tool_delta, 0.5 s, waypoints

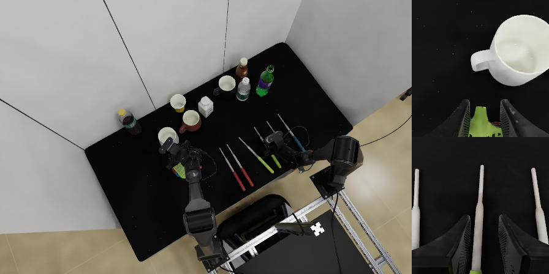R 276 1317 380, -38 70 60, 85 2 52, 26. L -162 1235 302, -42 86 31, 58 -1 82, 28. Camera 1362, -1 96 29, 100 1 0

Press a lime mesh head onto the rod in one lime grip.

R496494515495507502501 L500500500500500500499
